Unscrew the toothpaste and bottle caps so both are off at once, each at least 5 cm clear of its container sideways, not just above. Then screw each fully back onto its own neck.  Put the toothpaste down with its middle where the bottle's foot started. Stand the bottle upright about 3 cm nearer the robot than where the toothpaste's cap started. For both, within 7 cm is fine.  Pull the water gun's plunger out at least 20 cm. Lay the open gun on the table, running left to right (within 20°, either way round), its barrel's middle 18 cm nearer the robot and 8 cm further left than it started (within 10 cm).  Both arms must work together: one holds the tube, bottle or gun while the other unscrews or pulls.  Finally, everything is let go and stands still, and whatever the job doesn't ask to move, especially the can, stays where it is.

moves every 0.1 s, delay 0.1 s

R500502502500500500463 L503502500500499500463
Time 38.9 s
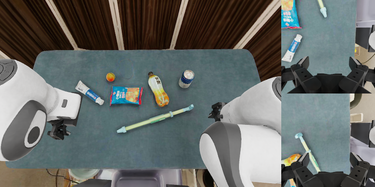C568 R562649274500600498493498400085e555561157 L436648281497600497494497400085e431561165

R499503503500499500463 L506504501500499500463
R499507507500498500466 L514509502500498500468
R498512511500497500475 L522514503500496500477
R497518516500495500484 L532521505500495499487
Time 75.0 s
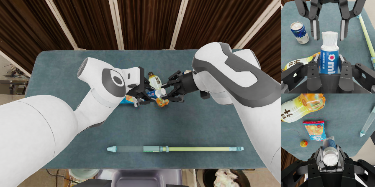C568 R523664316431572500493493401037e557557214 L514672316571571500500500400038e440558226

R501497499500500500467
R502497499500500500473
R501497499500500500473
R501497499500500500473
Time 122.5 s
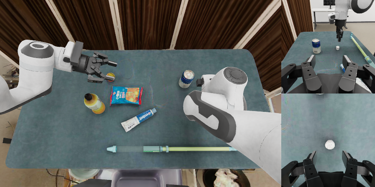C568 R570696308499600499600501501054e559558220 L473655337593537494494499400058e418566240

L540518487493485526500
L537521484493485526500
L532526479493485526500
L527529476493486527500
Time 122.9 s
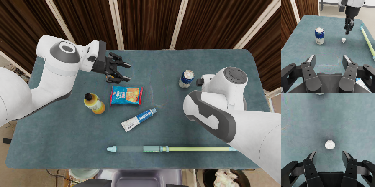C568 R570696308499600499600501501054e559558220 L488660337582558501506493400058e428562235

L523532473493486527500
L520532472493486528500
L517533469494486527500
L515532468494486527500
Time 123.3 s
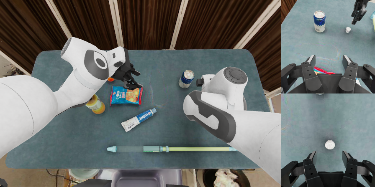C568 R570696308499600499600501501054e559558220 L499669332564577504518490402058e435560232

L510532465495486527500
L507532464496486527500
L504532462496485526500
L501532462496485525500
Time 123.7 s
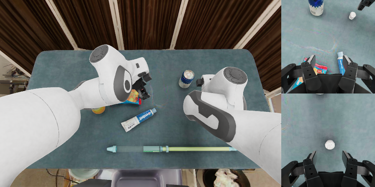C568 R570696308499600499600501501054e559558220 L506679323541591503530490405058e440560231

L496523473498488517500
L494521476499488515500
L492520479499489514500
L492520479499489514500
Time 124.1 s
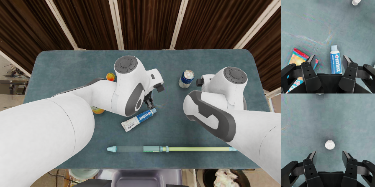C568 R570696308499600499600501501054e559558220 L508686315522598502539494408058e443561231

L494516481499491511500
L494514482498492509500
L492512484498493508500
L491511486499493508500
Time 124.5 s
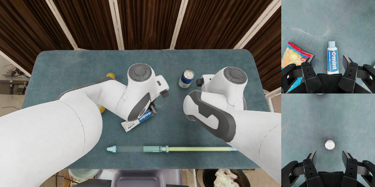C568 R570696308499600499600501501054e559558220 L509691310511599502544497410058e445561232

L491510488499494507500
L492509488499494507500
L492507490499495505500
L493507491499495505500
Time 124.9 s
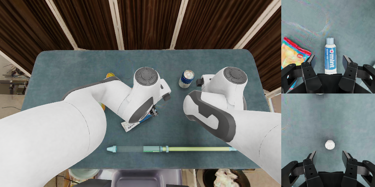C568 R570696308499600499600501501054e559558220 L509693308506600501546499411058e446562232

L493507492499495505500
L493507493499495504500
L494505494500495503500
L494503496500496502500
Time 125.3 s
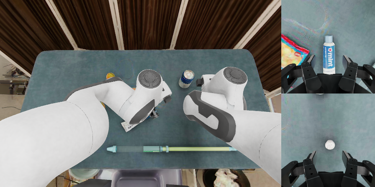C568 R570696308499600499600501501054e559558220 L508695306503600500547499412058e447562233

L494501497500496502500
L494501497500496502500
L494500497500496502500
L495500497500496502500
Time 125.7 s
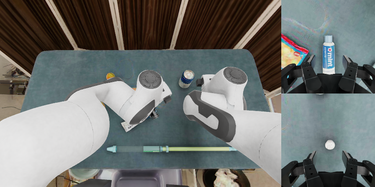C568 R570696308499600499600501501054e559558220 L508696306502600500548499412058e447562233

L495500497500497501500
L496500498
L497500498
L497500498
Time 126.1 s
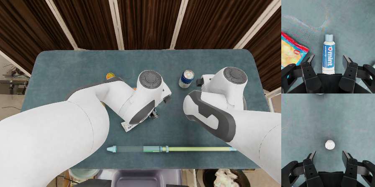C568 R570696308499600499600501501054e559558220 L508696306501600500551500414058e447562233

L498499498
L498499498
L499498499
L499498499
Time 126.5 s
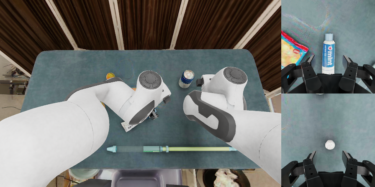C568 R570696308499600499600501501054e559558220 L507696305501600500551499414058e447562233

L499498500
L499498500
L499498500
hold
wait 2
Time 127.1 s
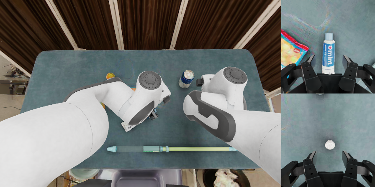C568 R570696308499600499600501501054e559558220 L507696305501600500551500414058e447562233

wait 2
R501511500 L501512500
R502522500 L500523500500502500500
R502535501 L501536501
R502545503 L503547502
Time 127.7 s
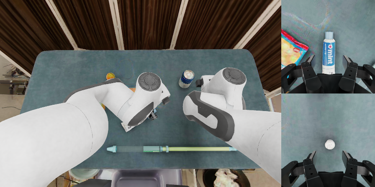C568 R570698308500600498600500501054e559559222 L506697304500600501550501413058e447563233

R501551503 L506554502
R499552503 L507557503
R499542504 L508547503
R499531506 L508536504
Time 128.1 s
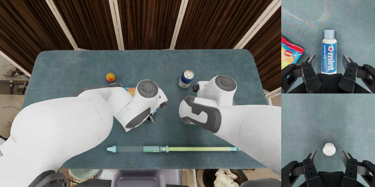C568 R571712307501600497600499500054e558564231 L505710304500600501549501413058e449567240

R500517507503499501500 L509522507
R501507508503499501500 L510512509
R501502507503499502500 L510507509
R501500506503499502500 L509506508
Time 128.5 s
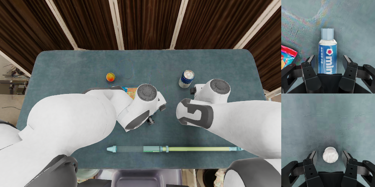C568 R570718307501600497600499500054e557567237 L505716303500600500549500413058e451570245

R501500504503499502500 L508507507
R501500503503499502500 L506507506
R501501502502500501460 L505507504500500500460
R500501500501500501460 L503505503500500500460
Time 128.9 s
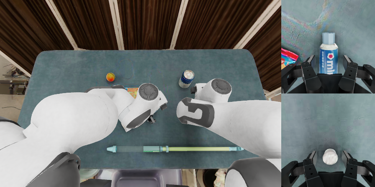C568 R571717309500600499600500501052e558567237 L506716305500600501549500413056e451571246

R499501499501500500460 L501502501500500500460
R499501499500500500460 L500499500500500500460
R499501498500500500467 L499498500500500500462
R499501498500500500473 L499498499500500500462
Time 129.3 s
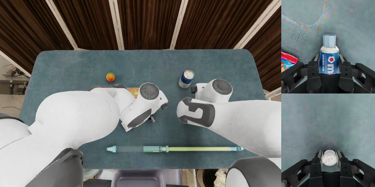C568 R571717309500600500600500501028e558567237 L507718305500600500549500413038e452572247

R499501498500500500473 L499498499500500500462
R499501498500500500473 L499498499
R499500498 L499498499
R499501498 L499498499
R499501498 L499498499
R499500498 L499498499
R499497498 L499496499
R499493498 L499495499
R499483498500500501490 L499490499
R498474498500500503490 L499485499500501499490
R495461499500500506490 L499479499501502497490
R493451497499500509490 L499473498501503495490
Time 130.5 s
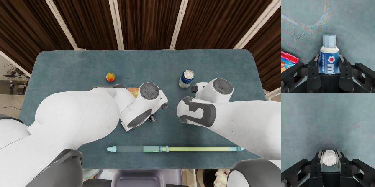C568 R571715310499600501600501501028e558566235 L507717306501600501549501413038e452571246

R490445497498500511490 L498468497501505492490
R488442497499500513490 L497466496501506490490
R485442499499499514490 L496465496502508488490
R483444500499499515490 L496466497503509487490
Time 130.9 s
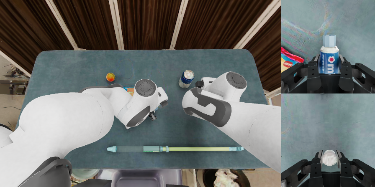C568 R568703310489599501599511500028e560561226 L509709307508600502546498411038e448568243

R481446501498499515490 L496467498504510486490
R480447502498499516490 L497467498504511486490
R479448502498499516490 L497468499505511485490
R479449502499499515490 L498469501505511485490
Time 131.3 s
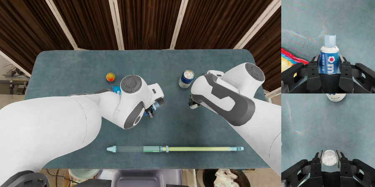C568 R563689311474597501597526500028e560558218 L510700309523597504538495408038e442564239

R478449502499499515490 L499470502506511486490
R477449502499499515490 L500471503506511486490
R476450502498499515490 L501471504506511486490
R477450502498498516490 L502471505506511485490
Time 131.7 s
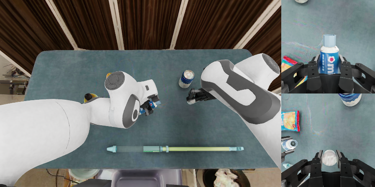C568 R556676313460592501592540500028e560556213 L511692311539592505528494404038e437562235

R476451502499498516490 L502471505505511485490
R476452502499499515490 L503471505505512485490
R474453502499499515490 L506470505504512485490
R472455501498499515490 L509468507504512484490
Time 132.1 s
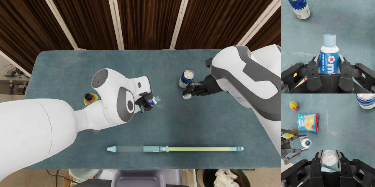C568 R549664315447585502585553500028e560556210 L510685313552585506518496402038e432561233

R471462501498498514490 L511469507503511484490
R473470500498498512490 L511472506503510485490
R475477499498498510490 L512476505502508487490
R481483498498498507490 L511481503502506489490
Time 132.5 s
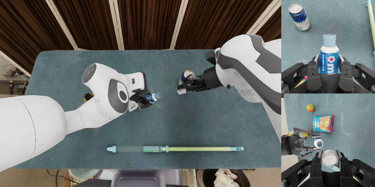C568 R541656317437577502577563500028e560555209 L510679315561580504509499400038e428560232

R483488497498498506490 L511483503501505490490
R484490497498498505490 L511484502501505491490
R485492497498498505490 L511484502501504491490
R485493497498497505490 L510483502501504491490
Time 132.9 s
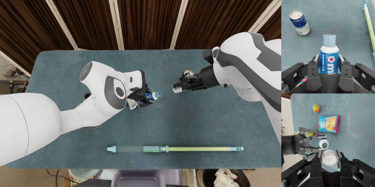C568 R537654317433574502574567500028e560555209 L511677315564577503505500400038e426561232

R487495496498497504490 L510484502500504491490
R488497496498498504490 L509485502500504491490
R488498496498498503490 L509485503501504491490
R489498496498498503490 L509485502501503492490
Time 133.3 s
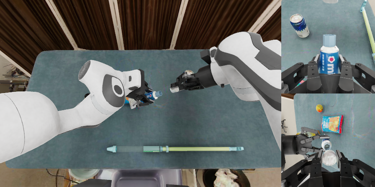C568 R534653317431572502572569500028e559556210 L511675316566575502503500400038e424561233

R491498496498498502490 L509486502501503493490
R494497495498498502490 L509487501500502493490
R495497495 L509488501500502494490
R496496495 L509488501500502494490
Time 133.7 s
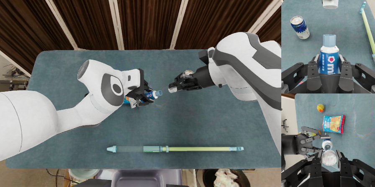C568 R532654317430571501571570500028e559556210 L512674316567574502503500400038e423561233

R496496495 L508488501500502494490
R497496496 L507490501500502495490
R498496497 L504494501500501497490
R500496499 L502497500
